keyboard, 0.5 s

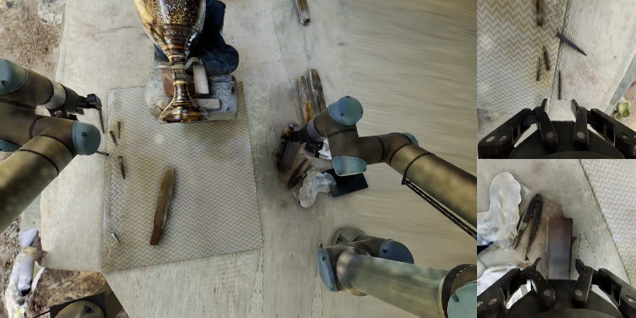R 297 778 229, -11 99 -2, -93 -10 36, 78. L -438 749 329, 2 98 22, -96 8 -26, 56. Camera 820, 11 97 21, 99 -11 0

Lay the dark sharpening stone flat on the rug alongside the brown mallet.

R> a1 f4 x42
